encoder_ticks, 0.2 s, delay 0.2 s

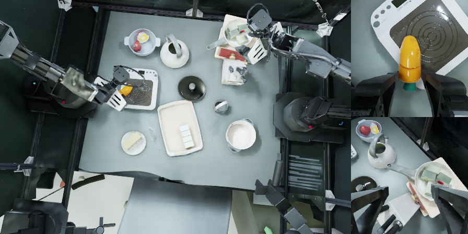R joints -28 -29 36 -15 40 17, 192 -175 247, 46 53 -72, 79 -61 5, 62. L joints -18 -24 63 26 46 -89, 6 269 54, 26 -22 -94, -61 -79 2, 34. Camera -262 24 1056, 20 1 -98, 10 -99 1
1724,1714,2460,1879,2502,2244,62,1845,1776,2768,2347,2567,1035,34

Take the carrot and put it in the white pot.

1824,1692,2485,1894,2446,1996,62,1851,1740,2703,2308,2662,1099,20
